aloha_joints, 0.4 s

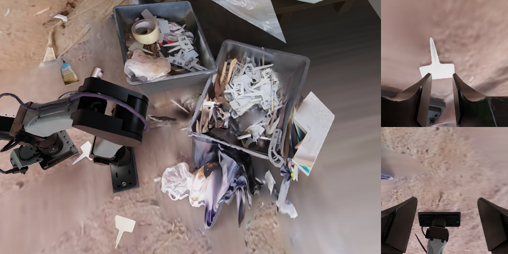R joints -12 86 110 -87 -5 -9, 277 -277 300, 45 0 -89, -2 -100 -2, 87. L joints 162 59 30 -49 -7 -41, -145 280 34, -23 -5 -97, -40 91 5, 30. Camera 198 -13 772, 5 36 -93, 97 -22 -3
[2.825, 1.030, 0.528, -0.860, -0.119, -0.719, 0.35, -0.205, 1.504, 1.913, -1.519, -0.093, -0.154, 1.00]

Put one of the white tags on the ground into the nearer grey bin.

[2.829, 1.002, 0.478, -0.843, -0.176, -0.802, 0.35, -0.205, 1.504, 1.913, -1.519, -0.093, -0.154, 1.00]
